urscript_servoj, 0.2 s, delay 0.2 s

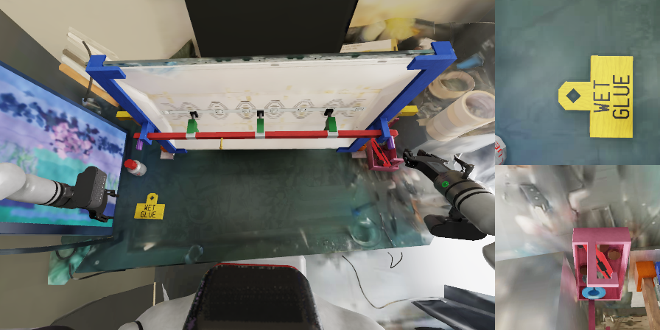R joints -14 55 -100 -121 -149 -40 50, 381 -433 199, 75 -12 -65, 12 99 -5, 29. L joints -14 -44 122 79 83 67 -91, 243 486 102, 2 0 -100, -100 2 -2, 65. Camera 146 -4 750, 35 6 -94, 2 -100 -6
servoj([-0.2380, 0.9651, -1.7539, -2.1204, -2.6006, -0.7045, 0.8753]) # right
rq_move(144) # right
servoj([-0.2478, -0.7702, 2.1357, 1.3795, 1.4468, 1.1779, -1.5865]) # left
rq_move(2) # left

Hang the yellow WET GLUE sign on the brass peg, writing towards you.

servoj([0.0984, 0.5848, -2.0643, -1.9622, -2.1343, -0.6084, 0.3850]) # right
rq_move(146) # right
servoj([-0.2711, -0.7878, 2.1455, 1.3510, 1.4471, 1.2002, -1.5699]) # left
rq_move(0) # left
